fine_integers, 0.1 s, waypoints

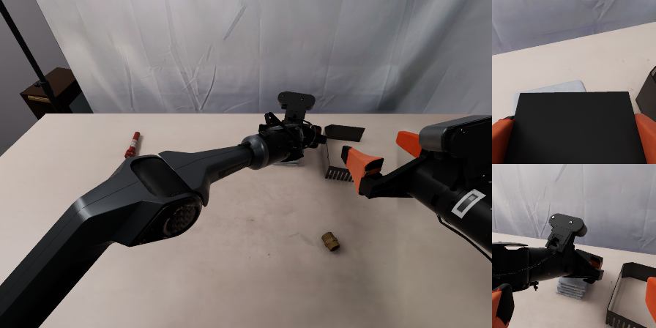R 266 -213 245, 93 29 -21, 30 -96 0, 99. L 527 -146 81, 82 -27 -50, -31 -95 0, 82. Camera -15 -9 493, 71 -1 -71, -1 -100 0
26581,-21345,24530,-22825,-3460,-18421,9894,52688,-14591,8120,25561,-4061,14775,8172

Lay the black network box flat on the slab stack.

26591,-21386,24455,-22825,-3469,-18327,9980,52607,-14711,7084,25472,-4297,14684,4030
